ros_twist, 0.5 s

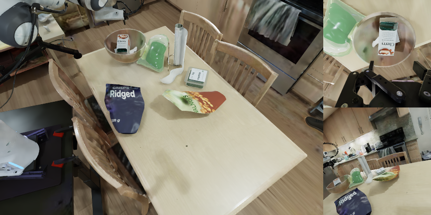R 548 558 289, 12 32 -94, -96 27 -3, 87. Camera 502 -491 915, 16 55 -82, 96 -28 0

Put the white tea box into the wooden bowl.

finished: true
